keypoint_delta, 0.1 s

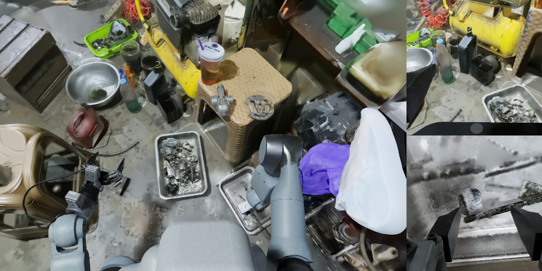R 273 1406 290, 15 98 11, -45 -3 89, 52. L -335 953 377, 22 27 94, 97 0 -23, 101. Camera 1474, 1 90 43, 100 -1 0

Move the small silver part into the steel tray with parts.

R511498488506498491497502497
